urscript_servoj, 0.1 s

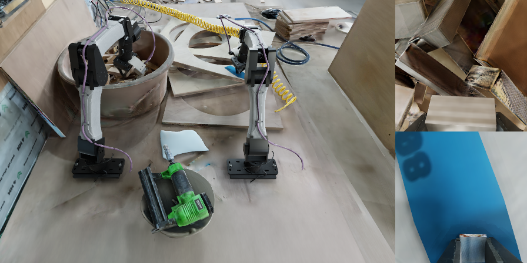R joints -1 138 132 -70 -3 -26, 528 -305 117, 26 6 -96, 43 -90 6, 13. L joints -14 124 124 -87 -17 93, 424 255 183, 13 28 -95, -95 29 -4, 35. Camera -442 -95 793, 63 1 -77, 1 -100 0
servoj([-0.0097, 2.4117, 2.3122, -1.2134, -0.0603, -0.4592]) # right
rq_move(217) # right
servoj([-0.2421, 2.1579, 2.1578, -1.5124, -0.3026, 1.6280]) # left
rq_move(156) # left

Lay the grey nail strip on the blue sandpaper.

servoj([-0.0086, 2.4037, 2.3072, -1.2050, -0.0569, -0.4588]) # right
rq_move(255) # right
servoj([-0.2421, 2.1581, 2.1590, -1.5128, -0.3023, 1.6282]) # left
rq_move(255) # left
